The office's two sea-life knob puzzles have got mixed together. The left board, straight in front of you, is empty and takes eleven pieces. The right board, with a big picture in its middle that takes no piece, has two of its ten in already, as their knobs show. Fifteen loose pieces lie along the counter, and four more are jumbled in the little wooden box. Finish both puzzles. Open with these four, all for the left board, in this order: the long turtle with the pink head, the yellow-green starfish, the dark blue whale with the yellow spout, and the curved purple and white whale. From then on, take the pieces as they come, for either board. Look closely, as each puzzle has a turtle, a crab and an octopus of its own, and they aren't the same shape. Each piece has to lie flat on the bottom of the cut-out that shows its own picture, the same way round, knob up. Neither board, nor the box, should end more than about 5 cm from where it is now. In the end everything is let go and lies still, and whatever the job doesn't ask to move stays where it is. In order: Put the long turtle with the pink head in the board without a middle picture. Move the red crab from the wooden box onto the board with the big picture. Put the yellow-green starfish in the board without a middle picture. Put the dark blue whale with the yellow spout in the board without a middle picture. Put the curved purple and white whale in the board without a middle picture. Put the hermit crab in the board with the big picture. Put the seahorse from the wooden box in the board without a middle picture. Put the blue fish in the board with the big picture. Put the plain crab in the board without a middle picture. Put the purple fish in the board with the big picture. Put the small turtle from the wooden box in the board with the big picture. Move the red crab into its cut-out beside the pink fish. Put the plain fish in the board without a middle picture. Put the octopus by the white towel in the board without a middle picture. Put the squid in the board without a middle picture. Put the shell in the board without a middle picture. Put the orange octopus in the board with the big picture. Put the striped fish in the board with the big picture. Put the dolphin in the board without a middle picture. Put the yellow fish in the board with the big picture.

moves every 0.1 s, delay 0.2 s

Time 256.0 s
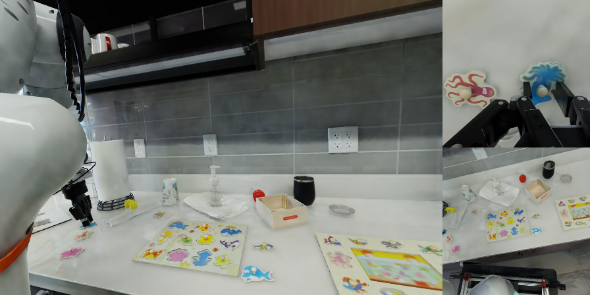C507 R364586418516598506463500593029e409446342

R501498498
R501498498
R501498498
R501498498
R501498498
R501498498
R502499498499500500471
R502499498499500500471
R502499498499500500473
R502499498499500500483
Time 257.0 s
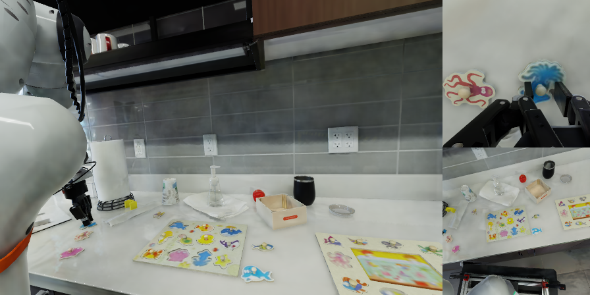C507 R364585419516598507463500593022e409446342

R502496498499500500489
R501492498499500500489
R501485498499500500489
R501480497
R506470493499498500490
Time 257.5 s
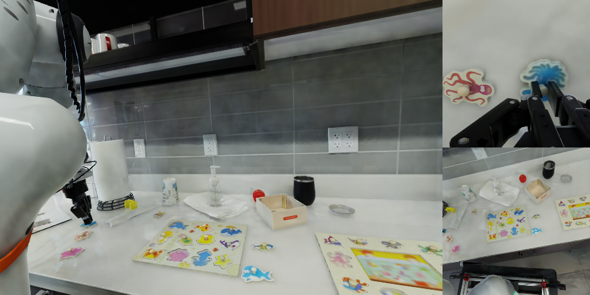C507 R364584419516598507462499593011e410446341

R511463489498496501490
R523466483498493501490
R533471478498491502490
R541481473497490502490
R543488471498489503490
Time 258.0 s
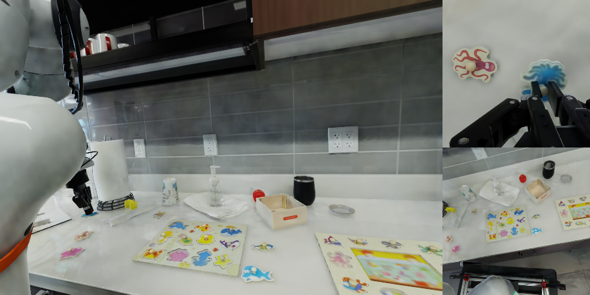C507 R367574419515598509457499590011e413440336

R542494471499489504490
R541496472499488504490
R540497472499488505490
R539497474499488505490
R538496475500488504490
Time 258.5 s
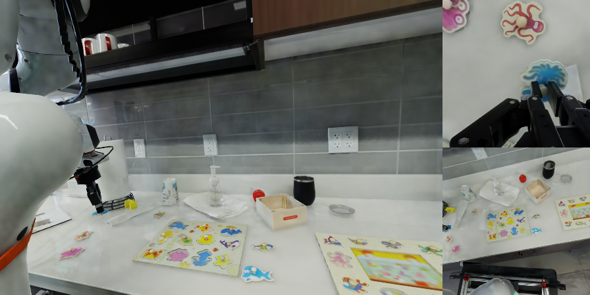C507 R384571411513599508444501583011e421432328

R538496475500488504490
R538496476500488504490
R538496476500488504490
R538496478500488504490
R538495478501488504490
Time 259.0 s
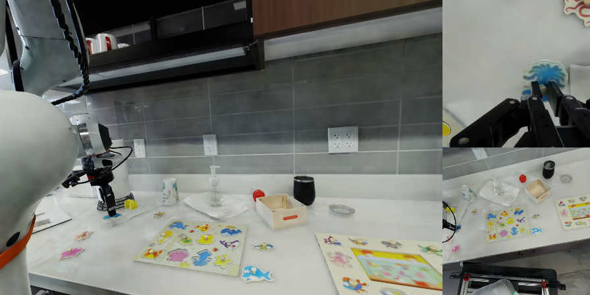C507 R401571403509599507431501573011e427427320

R538495479501488503490
R539495480501488503490
R539495480501488503490
R540495481501488503490
R541495482501488503490
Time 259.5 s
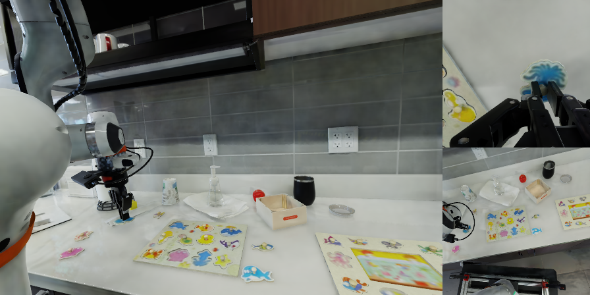C507 R416571394505600506421500561011e431424312

R541495483501488502490
R541496483501488502490
R541496484501488502490
R541496484501488502490
R542496484501488502490
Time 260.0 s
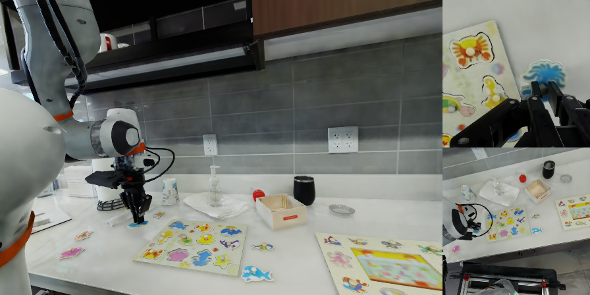C507 R433571386501600504412499548011e434422305

R542496484501489502490
R542496484501489502490
R542495483500488501490
R542495483500488501490
R541495483499488501490
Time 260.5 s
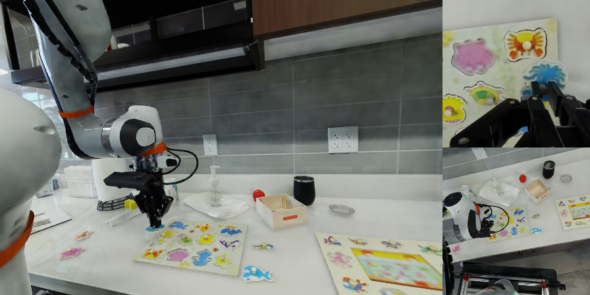C507 R449571379498600503406498533011e437421301

R542495482499488502490
R542496482498488502490
R543497482498488501490
R543499483498488501490
R543500484498488501490
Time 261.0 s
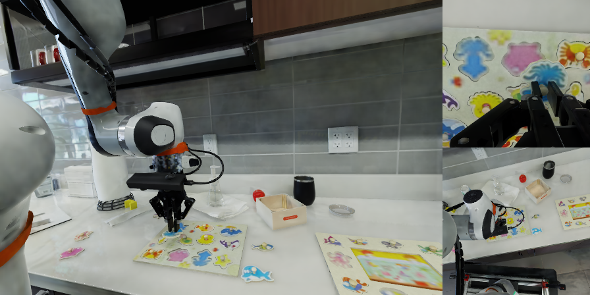C507 R463571372497600501402497520011e439421298

R532500491499491500490
R529505494498492500490
R526509496498492500490
R526513497498492500490
R524512499498494499490
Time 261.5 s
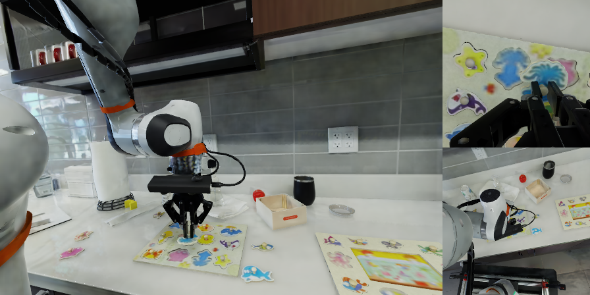C507 R476572365495600500400495506011e442421297

R521514503498495499490
R517515506499496499490
R515515507499496499490
R514515508500497499490
R514514508
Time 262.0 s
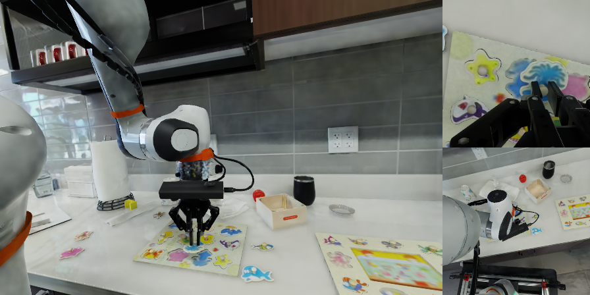C507 R480575362494600497400494498011e444421301

R513513509
R512513509
R512511510
R511509510
R510506510
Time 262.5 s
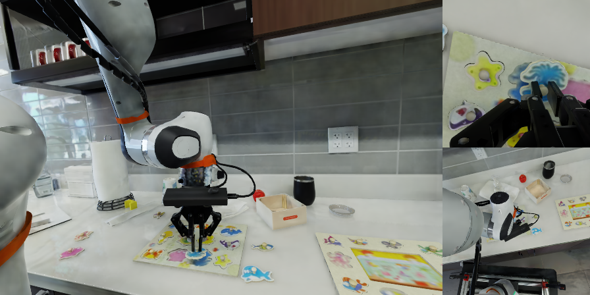C507 R481579361494600496400494495011e446423306

R510504510
R509503511
R509503511
R508503509
R505503505
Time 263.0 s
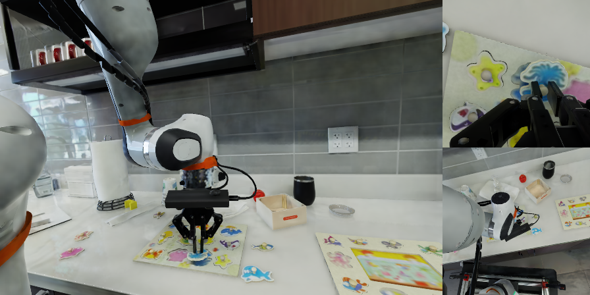C507 R482580362494600496400494496011e447423308

R502503503
hold
hold
hold
R500498499
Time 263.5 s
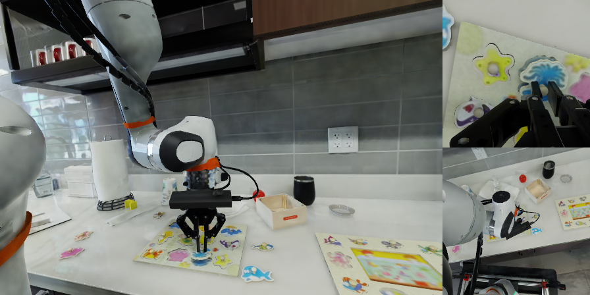C507 R484581364495600497400495496011e448424310

R500498499
R499498499
R499498499
R499498499
R499498499
R499498499
R499500499
R499503499
R499504499
R499506499
R499506499
R500506499
R500506500
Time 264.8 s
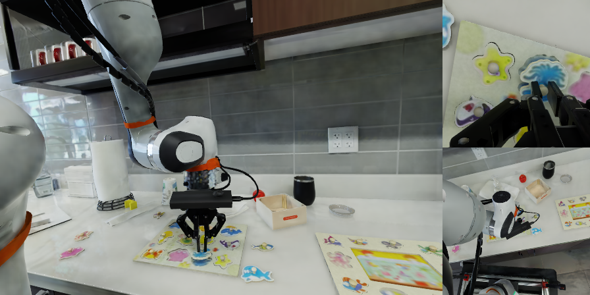C507 R484581364495600497400495496011e448424311

R500506500
R500506501
R501506501
R501506501499501499514
R501506501499501499507
R501506500499501499507
R501506500
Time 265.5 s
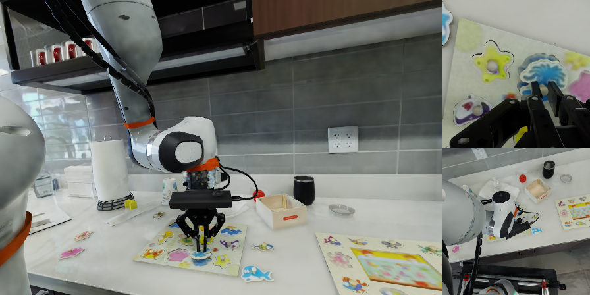C507 R484582365495600498400495496015e448424311

R501506500
R501506500
R500504501
R500502502
R500500502
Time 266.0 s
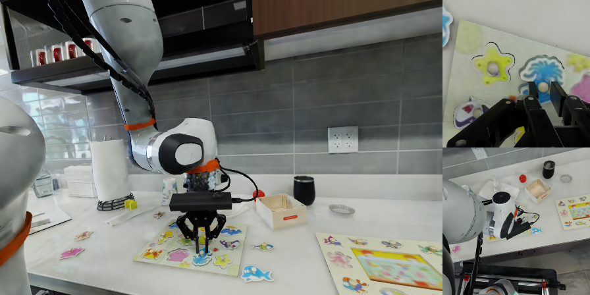C507 R484583364495600497400495496017e448425312

R500499502
R500498501500499500512
R500498500500499500512
R500498499500500500510
hold
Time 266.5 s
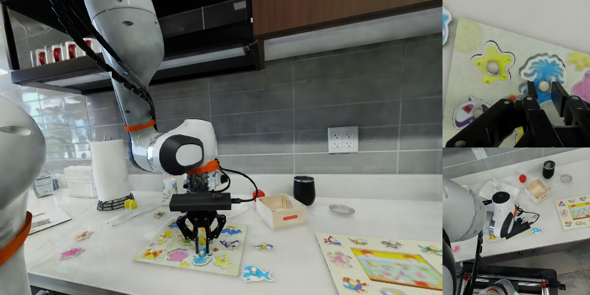C507 R484583365496600497400496497024e448425313

hold
hold
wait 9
R498500499
R498500498
R498500498
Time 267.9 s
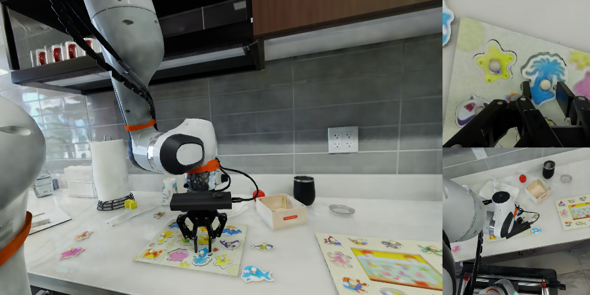C507 R484583365496600497400496497030e448425313

hold
hold
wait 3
R500503501500500500494
R500505501500500500494
R500505501499508500495
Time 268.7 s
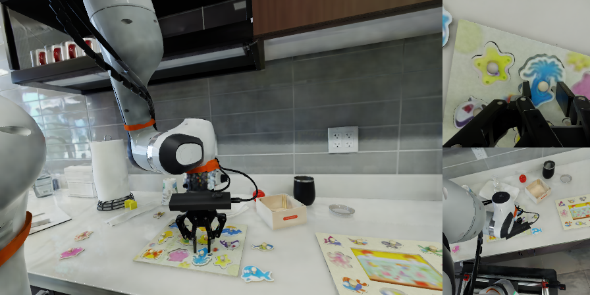C507 R484583365496600497400496497029e448425312

R501505501499516500500
R501505501499523500500
R501505501499526500500
R500505501498528500500
R500505501498528499500
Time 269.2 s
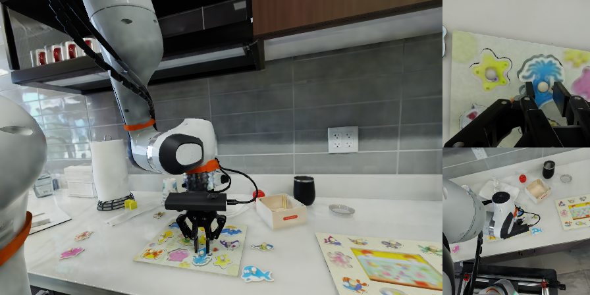C507 R484583365496600497401496512024e448425312

R500505502498529499500
R500505502499529499500
R502505501499520500500
R503505500499512500500
R504505498500506500491
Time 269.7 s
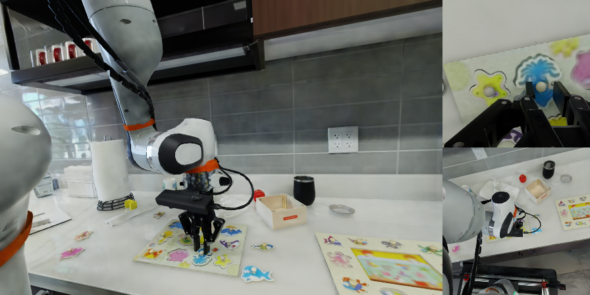C507 R484583365496600497411498545024e447425312

R504505496500504500491
R503505497500502500493
R503505499
R502504501
R502504501
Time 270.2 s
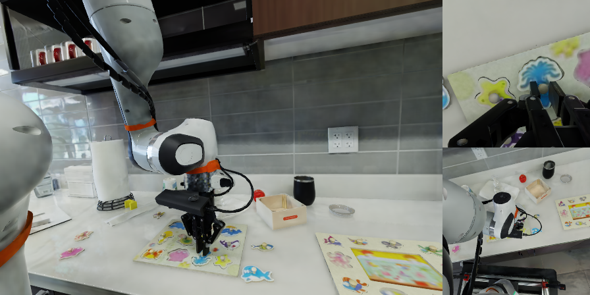C507 R484583363496600496414498551014e448425312

R502504501500501500515
R502504501500501500515
R502504501500501500513
R502504501
R502504501
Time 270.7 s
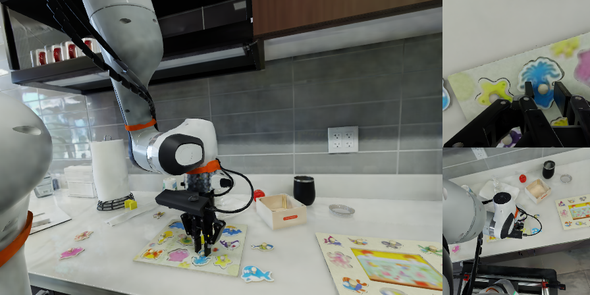C507 R484583363495600496414498552025e448425312

R503503502
R503502503
R503501504
R502501503
R501500502
